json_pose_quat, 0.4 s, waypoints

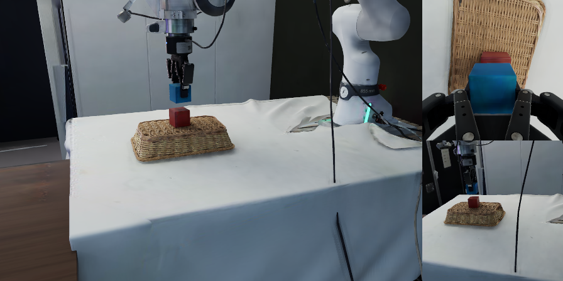R 608 -55 168, -1 0 -100, 15 -99 0, 50. Camera 890 978 411, -32 -88 -35, -94 34 0
{"arm": {"position": [0.608, -0.055, 0.168], "rotation": [0.000, -0.997, -0.076, 0.003], "gripper": 0.050}}

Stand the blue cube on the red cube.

{"arm": {"position": [0.613, -0.057, 0.144], "rotation": [0.003, -0.997, -0.080, 0.003], "gripper": 0.017}}
